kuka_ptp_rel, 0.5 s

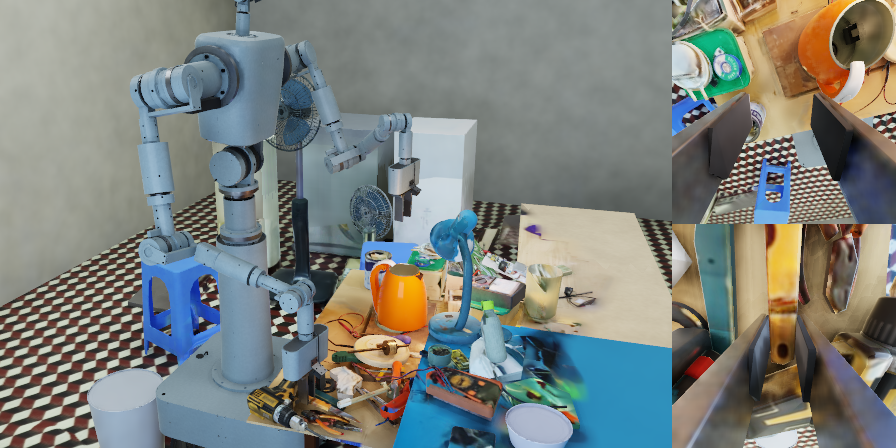R joints 107 -79 -89 -65 11 77 8, 362 -398 33, 0 -1 -100, -23 -97 1, 19. L joints -117 -89 135 -105 -17 119 -38, 449 218 342, 0 1 -100, -21 -98 -1, 48. Camera 913 -1675 1017, -32 88 -34, 94 34 0

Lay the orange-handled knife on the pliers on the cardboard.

R: PTP_REL {A1 0.23, A2 -0.15, A3 -0.12, A4 1.12, A5 -0.10, A6 -0.91, A7 -0.05}
R: GRIP(0.0)
L: GRIP(47.9)
